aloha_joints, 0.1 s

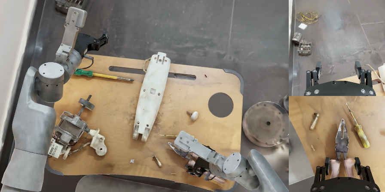R joints 4 41 -44 -98 -3 39 38, 290 -138 33, 14 38 -92, 93 -35 -1, 53. L joints -8 9 3 -87 -4 39 -9, 572 227 173, 81 -12 -57, -14 -99 2, 69. Camera 150 -12 1222, 25 5 -97, 20 -98 0
[-0.132, 0.149, 0.055, -1.512, -0.077, 0.679, -0.151, 1.00, 0.062, 0.723, -0.776, -1.705, -0.059, 0.679, 0.663, 0.76]

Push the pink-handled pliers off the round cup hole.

[-0.132, 0.149, 0.055, -1.512, -0.077, 0.679, -0.151, 1.00, 0.064, 0.712, -0.784, -1.683, -0.069, 0.658, 0.655, 0.17]
